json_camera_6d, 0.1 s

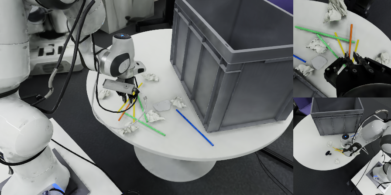R -93 18 1041, 1 73 68, -94 -23 26, 22. Camera 773, -1 -73 -68
{"arm": {"position": [-0.093, 0.018, 1.041], "rotation": [-0.344, 0.639, -0.687, -0.939, -0.229, 0.257], "gripper": 0.022}}

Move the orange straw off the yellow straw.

{"arm": {"position": [-0.091, 0.031, 1.056], "rotation": [-0.345, 0.643, -0.684, -0.939, -0.228, 0.258], "gripper": 0.023}}
